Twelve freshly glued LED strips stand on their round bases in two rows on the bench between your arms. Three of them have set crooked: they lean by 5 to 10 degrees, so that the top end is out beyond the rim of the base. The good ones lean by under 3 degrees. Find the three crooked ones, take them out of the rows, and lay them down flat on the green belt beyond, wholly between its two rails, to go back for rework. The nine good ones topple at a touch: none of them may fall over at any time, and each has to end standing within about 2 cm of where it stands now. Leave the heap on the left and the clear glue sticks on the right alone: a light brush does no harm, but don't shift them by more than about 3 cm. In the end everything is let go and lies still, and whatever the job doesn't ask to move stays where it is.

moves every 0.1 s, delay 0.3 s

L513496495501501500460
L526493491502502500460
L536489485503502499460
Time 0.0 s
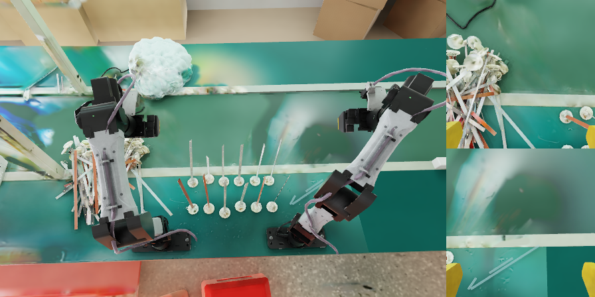C561 R603674366496589545600503502094 L433673362500587550600500500094

L536485480505501499474
L535485479505499499485
L521489486504497499500
L520490486504496499500
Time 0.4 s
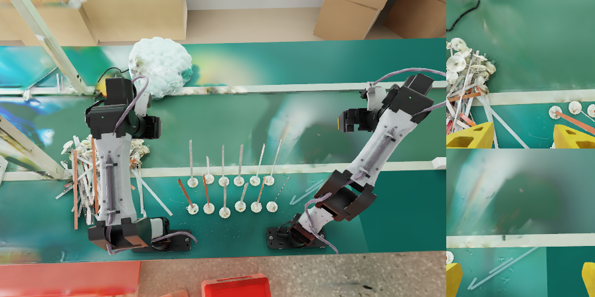C561 R603674366496589545600503502094 L443672360504586550600499494038

L524490484505498499500
L527488482505499499500
L525488480506498498500
L526488481506498497500
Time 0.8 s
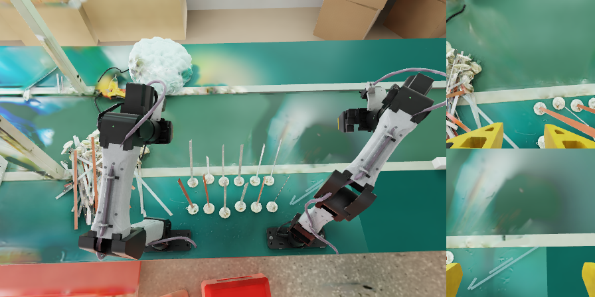C561 R603674366496589545600503502094 L454669356507585553599498490030

L521488484506497497500
L520488483507497496500
L523487483508498496500
L518488486507497496500
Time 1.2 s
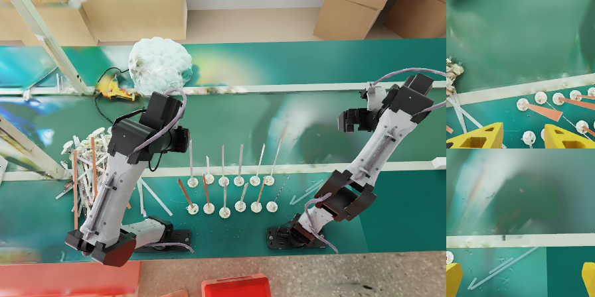C561 R603674366496589545600503502094 L466667349512582555598498483030

L518487486507497496500
L521486483508497495500
L518486486508498495500
L519483487509497494500
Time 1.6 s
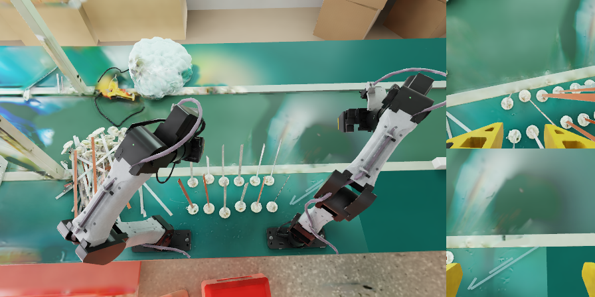C561 R603674366496589545600503502094 L476666343517580558597496477030

L522482485509497494500
L521481487509498494500
L521481487510497492500
L523481484510497491500
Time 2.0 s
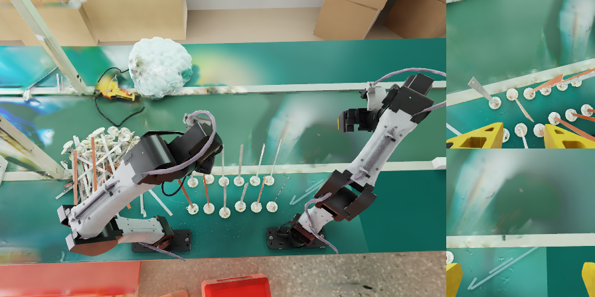C561 R603674366496589545600503502094 L485665336521577561596496471030

L524482483510498491500
L525487483510497491500
L525492481511497491500
L524495481511496491500
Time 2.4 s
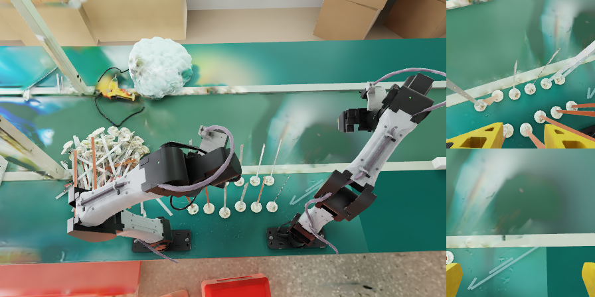C561 R603674366496589545600503502094 L495663329526572564594496466030

L517496488509495492500
L513502492508495494500
L511504493508496495500
L511506493507497496500
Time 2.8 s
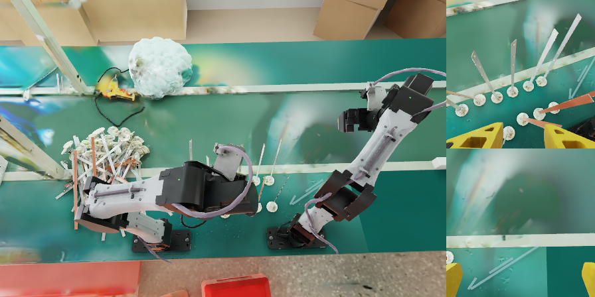C561 R603674366496589545600503502094 L505663320532565568592494462030

L511505494507497496500
L509503496506498496500
L507501497505498496500
L506500498505498497500
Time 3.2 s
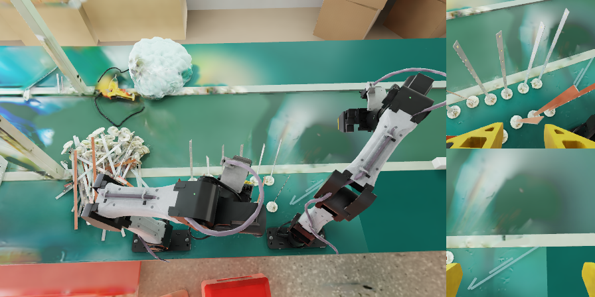C561 R603674366496589545600503502094 L509667316533561572593495463030

L506500498505498497500
L506501498505499498500
L506501497505499498500
L505499499504499498500
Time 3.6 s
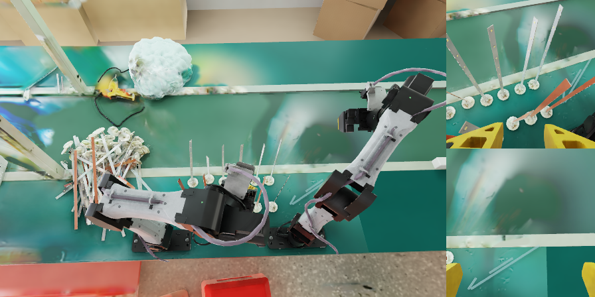C561 R603674366496589545600503502094 L511669314533559574593494463030

L504498500504499497500
L502496502503499497500
L501496502503499498500
L501495502503499498500
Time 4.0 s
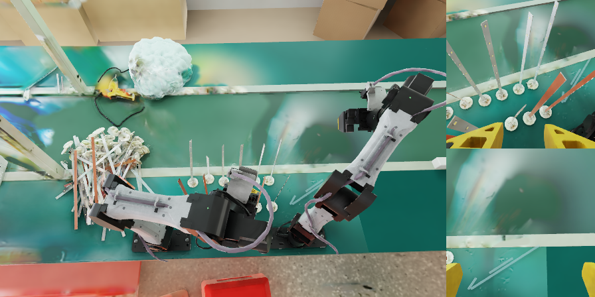C561 R603674366496589545600503502094 L512670313533558575593495463030

L501495502503499498500
L501495502503499498500
L501497501
L501498500
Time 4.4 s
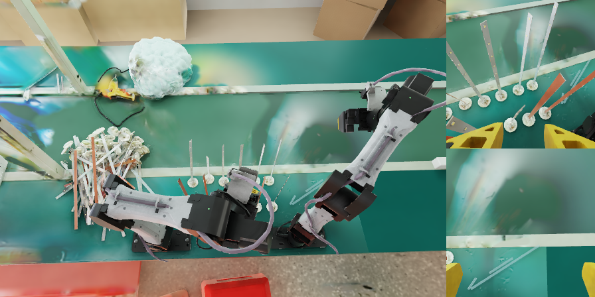C561 R603674366496589545600503502094 L512670313533557575593495463030

hold
hold
hold
hold
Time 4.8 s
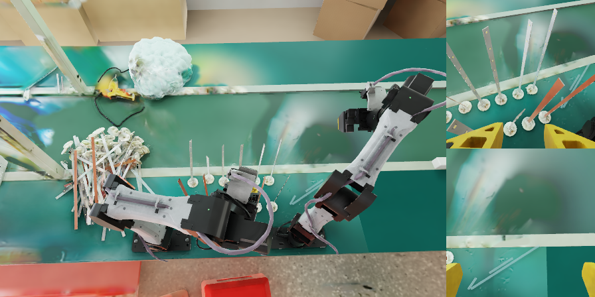C561 R603674366496589545600503502094 L512669314533554577593494464030

hold
L502507505500498503500
L504515510501495507500
L505520512502494509500
L503521514502494510500
L500517513501495508500
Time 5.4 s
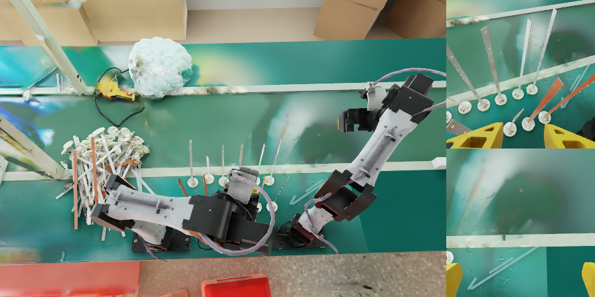C561 R603674366496589545600503502094 L513670314532554577593496464030

L499513511500495506500
L499510507500497505500
L499508505500498504500
L497505504
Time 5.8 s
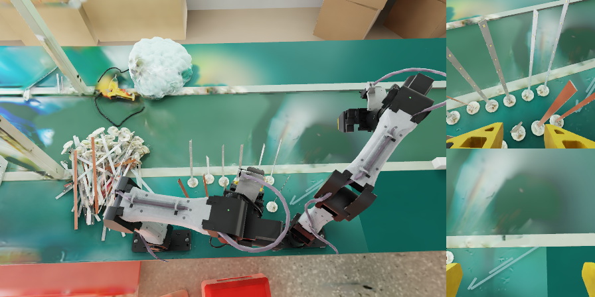C561 R603674366496589545600503502094 L515675317523555580595504470030

L497504504
L497504504500499502470
L497504504500499502470
L497503502499499502491
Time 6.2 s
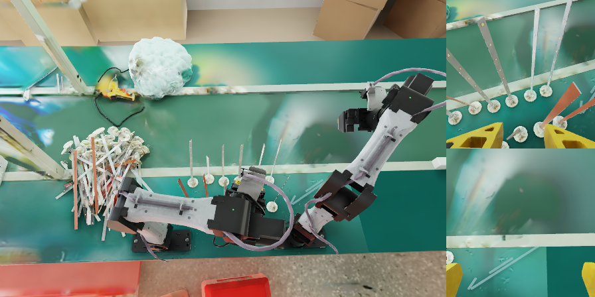C561 R603674366496589545600503502094 L515677318521555580595506471030

L498503501499499501493
L498503501499499501493
L499503500499500500493
L499498500
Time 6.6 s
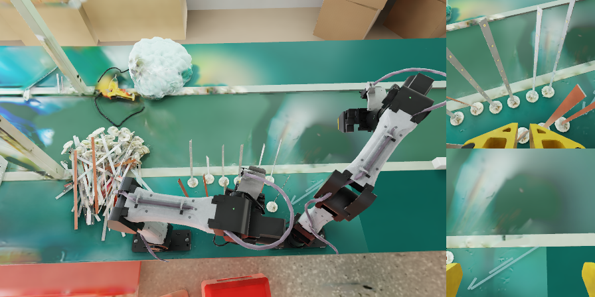C561 R603674366496589545600503502094 L515677319520555581596507471008

L499492500
L499483500
L500473500
L504474498499501497493
L505481498499501496493
L504489498
L503491498
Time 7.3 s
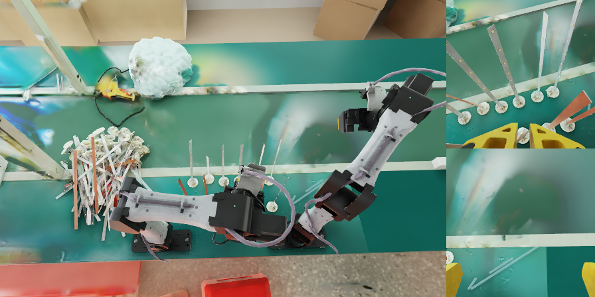C561 R603674366496589545600503502094 L513674319517556581596510473008

L503490498
L502490498499501497493
L502492498
L501496499
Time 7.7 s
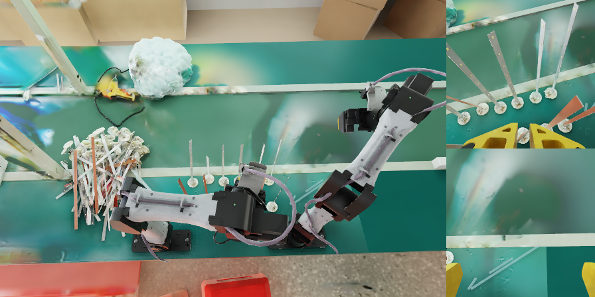C561 R603674366496589545600503502094 L514672319518556581596509473008

L501498499
hold
hold
hold
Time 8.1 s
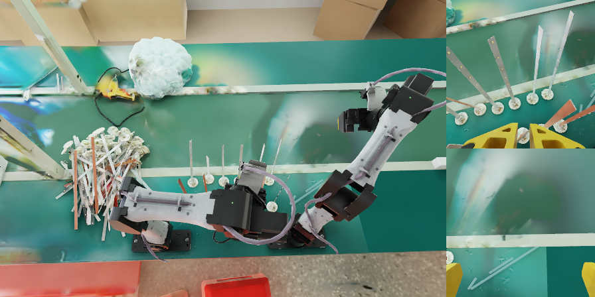C561 R603674366496589545600503502094 L514670319519556580596507472008

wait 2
L494489506500500498493
L488478513500500495493
L479467525500498489493
L470459534499497484493
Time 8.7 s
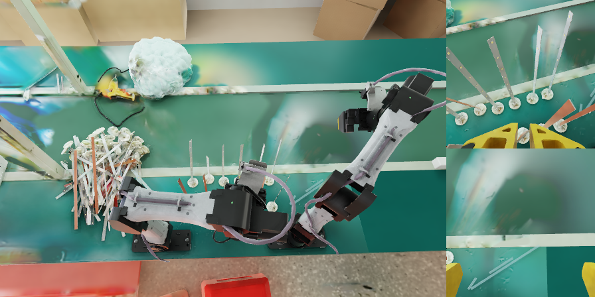C561 R603674366496589545600503502094 L514670319520556580596507472008

L476463532499497481493
L486473525498498482493
L501488515497499485493
L510499510496500488493
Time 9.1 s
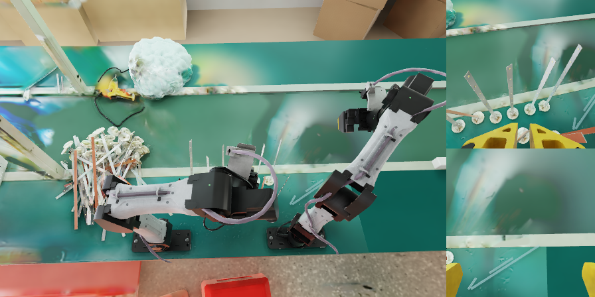C561 R603674366496589545600503502094 L509661327524554581597493476008

L515504507495500487493
L517505507494500486493
L517503507493500484493
L518503507492499483493
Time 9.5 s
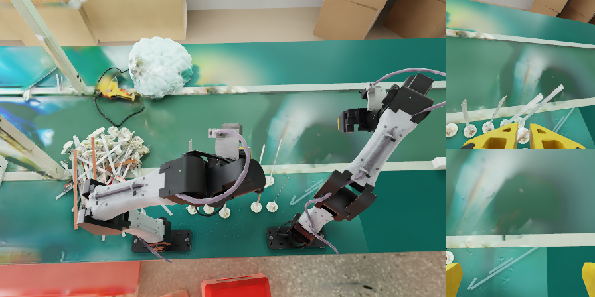C561 R603674366496589545600503502094 L511652333534548581593469479008

L518503507491499483493
L518503508490499482493
L516505510490499483493
L514507511489499485493
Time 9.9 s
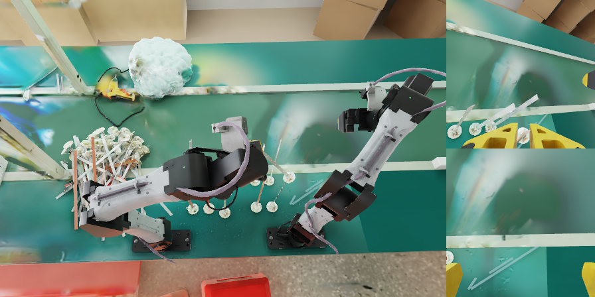C561 R603674366496589545600503502094 L518650336543543579585451481008

L511507513488499487493
L510506514488499487493
L509505517487499487493
L507502518487499486493
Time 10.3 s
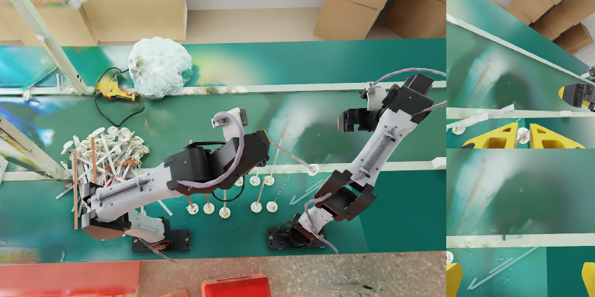C561 R603674366496589545600503502094 L523647341549540578574433488008

L504501521486499486493
L502498523485499485493
L498501528483498485493
L496505531481498486493
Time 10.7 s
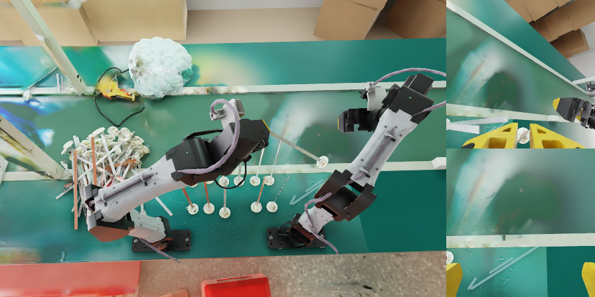C561 R603674366496589545600503502094 L523649348550542576566425499008

L500505519486500489493
L500511517485500491493
L496514520484499492493
L492515525483497492493
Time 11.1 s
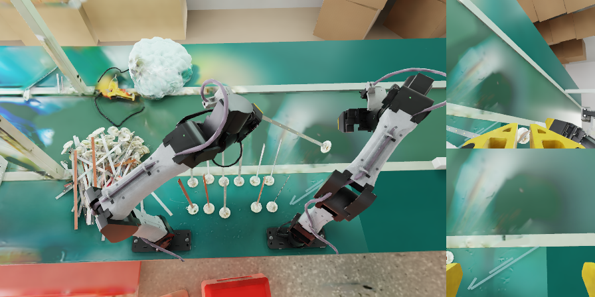C561 R603674366496589545600503502094 L520650359549547573556418515008

L491519524483498493493
L490520522483498493493
L489521522483498493493
L488522521483498493493
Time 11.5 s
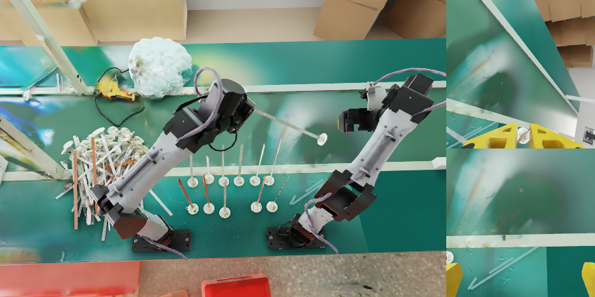C561 R603674366496589545600503502094 L516655368548555568551419530008

L487524520482498493493
L485524520482498493493
L493515512488499493493
L493515512489499493493
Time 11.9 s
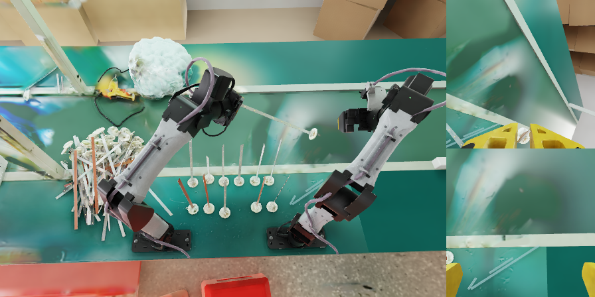C561 R603674366496589545600503502094 L509663377546565561546424546008

L489518513487499493493
L482526519484497494493
L489521514487498495493
L491519512488499494493
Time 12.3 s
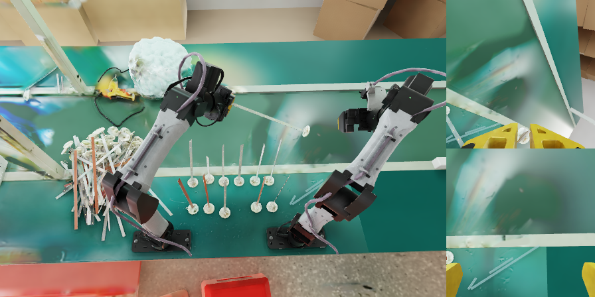C561 R603674366496589545600503502094 L504670383546571554540429558008

L489517514488498493493
L483523519486497493493
L489519514489498494493
L491520513489498494493
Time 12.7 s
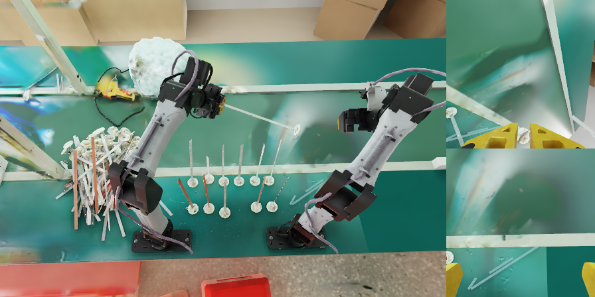C561 R603674366496589545600503502094 L498678388545577546536438569008

L490520513489498493493
L486525518487497493493
L490521513489498494493
L493522513489498494493
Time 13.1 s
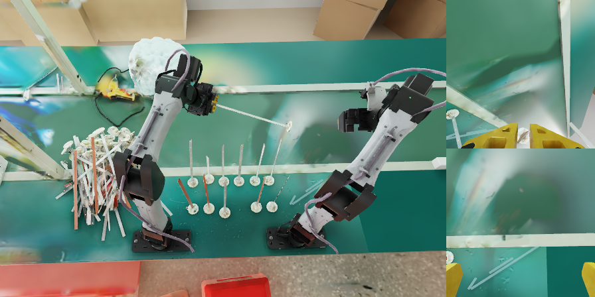C561 R603674366496589545600503502094 L492686394545580538530446579008

L494523514488497493493
L491529518486496493493
L494523512489497494493
L497525512489496494493
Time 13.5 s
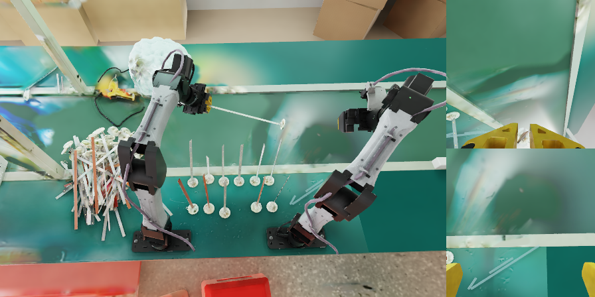C561 R603674366496589545600503502094 L487694399546583530524456586008

L500525513488495494493
L499532517485494494493
L499527511488495494493
L502528510488494495493
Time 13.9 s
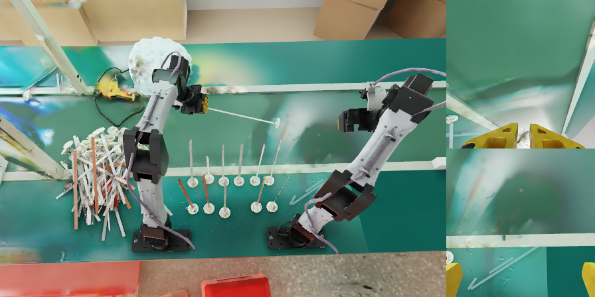C561 R603674366496589545600503502094 L484704404548585522520465592008

L506527511488493495493
L508534514485492495493
L506530509487494495493
L508531507487493495493
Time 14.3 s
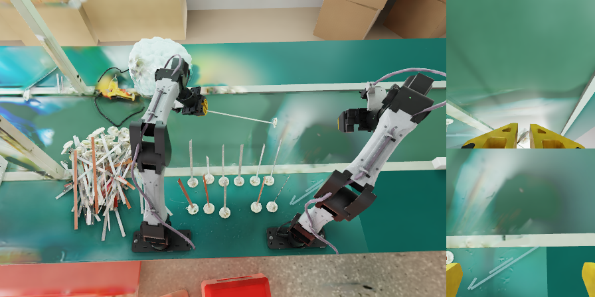C561 R603674366496589545600503502094 L483714408548586514515476596008

L510529509488492495493
L511532510487492496493
L510535505487493496493
L508532502490494496493
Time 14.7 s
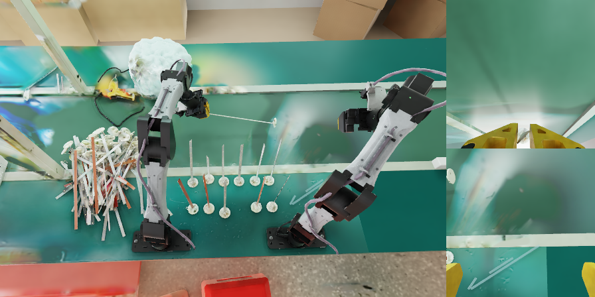C561 R603674366496589545600503502094 L484724412549587506510487599008

L507524501493495496493
L506518501495496497493
L505520498494497497493
L504521497495498498493
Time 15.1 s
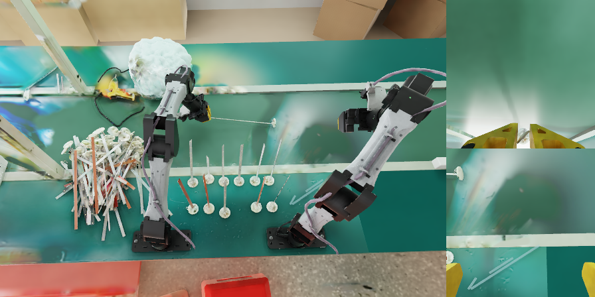C561 R603674366496589545600503502094 L485735415550587501504497600008

L503521496495498498493
L502522494495498499493
L501524492494498499494
L500525491493498500494
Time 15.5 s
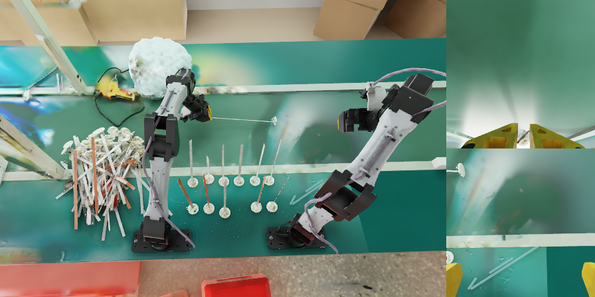C561 R603674366496589545600503502094 L486737416551586502503497600008

L500523491493498500494
L500522491493498500520
L499522491493498500520
L499520491493498500514
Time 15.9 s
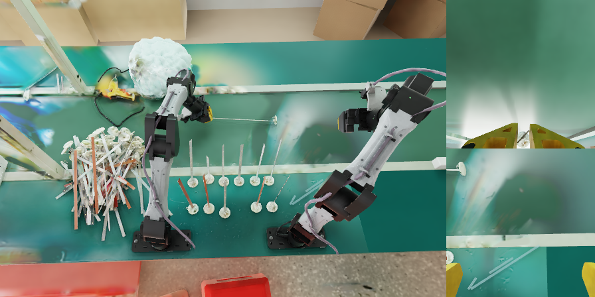C561 R603674366496589545600503502094 L486739417552585502503496600007

L500517492494498500500
L500516492494498500500
L500516492494498500500
L500513493495498500500
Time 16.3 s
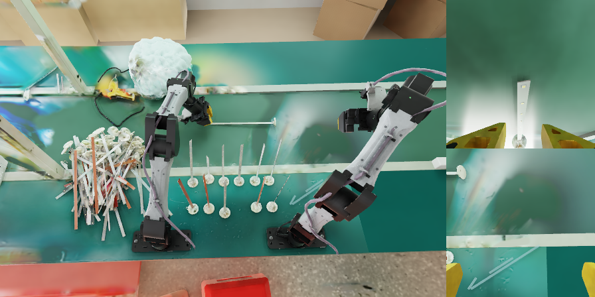C561 R603674366496589545600503502094 L486740416552585502503497600026

L500507496497499500500
L501502498
hold
hold
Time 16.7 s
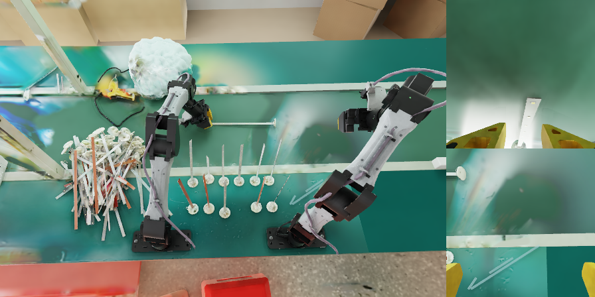C561 R603674366496589545600503502094 L486744415552586499501501600026

R488497501500495499460 L496486499501502500500
R477494502501491498460 L492473497502503501500
R464491502502485498460 L486463495507508503500
R456487500503482497476 L482454498514512505500
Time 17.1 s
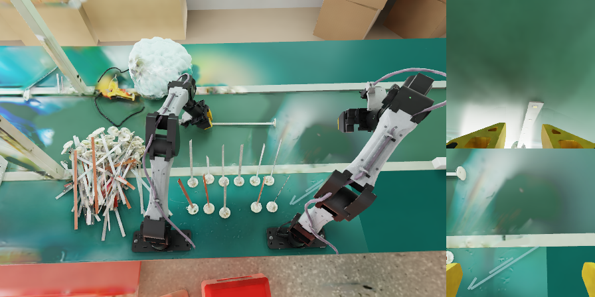C561 R603674366496589545600503502084 L486744414552586498501502600026

R457485498503483496487 L479449500517514505500
R456485497504482496500 L476445498520515506500
R455486497504481496500 L475449494520517507500
R460487496504482497500 L476458491517516507500
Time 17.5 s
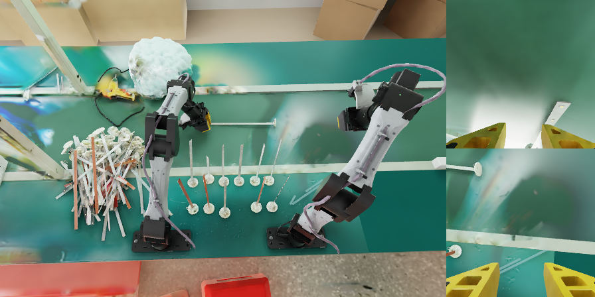C561 R593673367491590544599503515033 L484741409549587491507506600026

R459488494504481497500 L475460488516517508500
R457488494504480497500 L472460485516518509500
R461488494505482497500 L475461487514516509500
R461487493505482497500 L474457487516517509500
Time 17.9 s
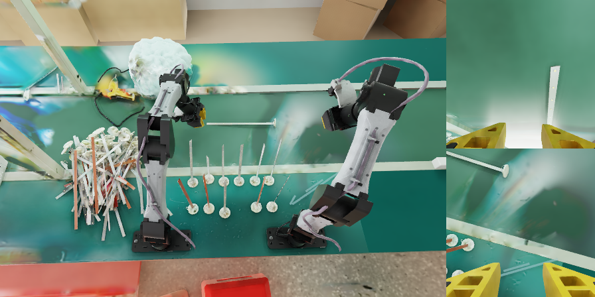C561 R580670367485589544594499533032 L478731407543590497521493597026

R458487491505480497500 L472457485517519510500
R465489492505483498500 L475462486515516508500
R465488491506482497500 L473461485516517509500
R462487489506480497500 L471461482516518510500
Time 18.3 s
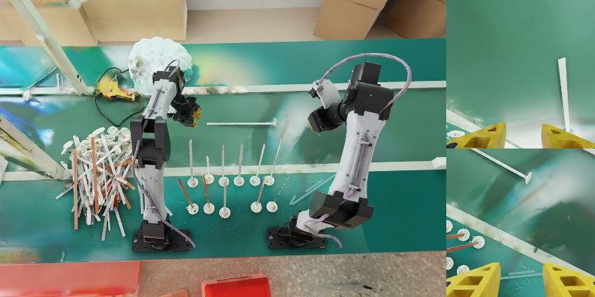C561 R568668367479588542586496551032 L472724401537593499537487592026

R468489490505483498500 L476466485513516509500
R468488489506483498500 L474463484514517510500
R463486488507481498500 L473463482515518511500
R469487488507484498500 L476468484513515509500
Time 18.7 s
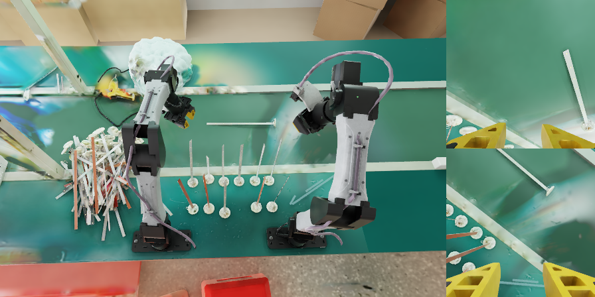C561 R556666365473588539575494566032 L465716396531595504551480584026

R469486486507483498500 L475464483514516510500
R466485485507481498500 L474464480514518511500
R471486487507484498500 L477469481512516510500
R471485485508484498500 L475466481514516510500
